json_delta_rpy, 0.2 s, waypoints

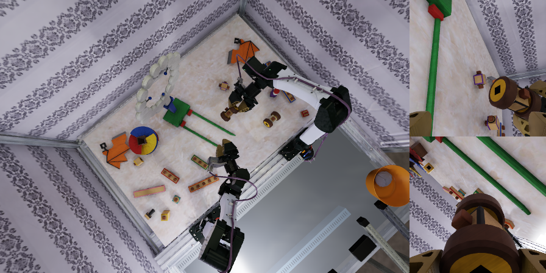R 344 -141 148, 0 84 -55, -65 -42 -64, 51. L 255 9 121, 92 -33 -20, 6 -38 92, 70. Camera 259 98 950, 9 -6 -99, -65 -76 -1

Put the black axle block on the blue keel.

{"right": {"position": {"x": 2.1, "y": 4.5, "z": 5.3}, "rotation": {"roll": 3.5, "pitch": -1.5, "yaw": 1.3}, "grip": 0.11}, "left": {"position": {"x": 5.5, "y": -32.5, "z": 24.0}, "rotation": {"roll": -18.7, "pitch": -3.4, "yaw": 7.5}, "grip": 0.74}}
